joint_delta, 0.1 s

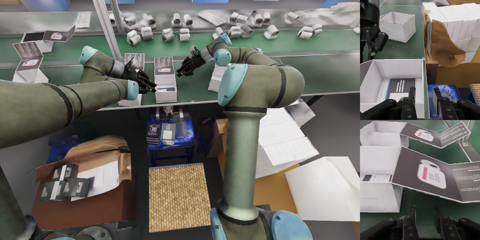R joints 81 -34 58 -104 -41 77, 816 -88 50, 0 77 -64, 100 0 0, 30. L joints 74 -57 98 -150 -137 -113, 639 62 123, 1 -76 -65, -100 0 -2, 29. Camera 74 9 737, 51 -8 -86, -10 -99 4

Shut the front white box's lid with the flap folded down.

R500500500500500500501 L500510497496494490501
